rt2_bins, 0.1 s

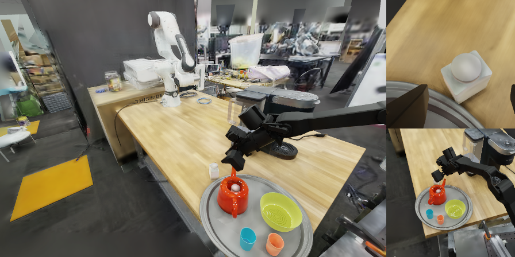R 524 347 129, 52 44 -73, 61 -79 -5, 50. Camera 154 648 528, 79 -36 -50, -43 -90 -4

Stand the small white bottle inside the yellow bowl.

0 130 131 124 128 128 128 107
